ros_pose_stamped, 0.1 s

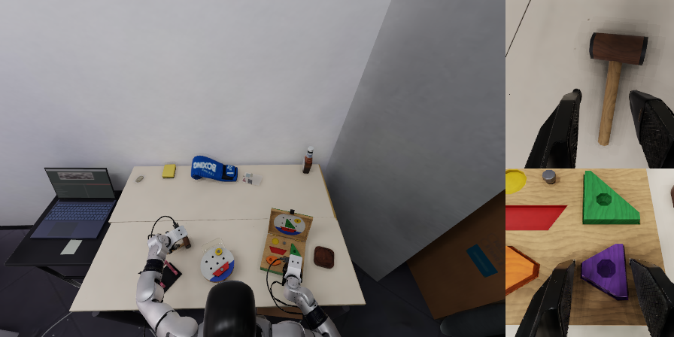R 271 -226 53, 74 -20 -64, -26 -96 1, 42. L 382 296 70, 43 -11 -90, -77 -56 -30, 35. Camera -62 -44 1023, 69 -2 -73, -3 -100 0
right_pose: {position: {x: 0.2711, y: -0.2256, z: 0.0527}, orientation: {x: 0.899, y: -0.119, z: 0.418, w: 0.058}}
right_gripper: {position: 0.0418}
left_pose: {position: {x: 0.3824, y: 0.2958, z: 0.0698}, orientation: {x: -0.855, y: 0.466, z: -0.220, w: 0.055}}
left_gripper: {position: 0.0354}

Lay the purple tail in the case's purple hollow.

right_pose: {position: {x: 0.2714, y: -0.2266, z: 0.0545}, orientation: {x: 0.898, y: -0.119, z: 0.420, w: 0.061}}
right_gripper: {position: 0.0430}
left_pose: {position: {x: 0.3823, y: 0.2958, z: 0.0698}, orientation: {x: -0.856, y: 0.465, z: -0.220, w: 0.055}}
left_gripper: {position: 0.0359}
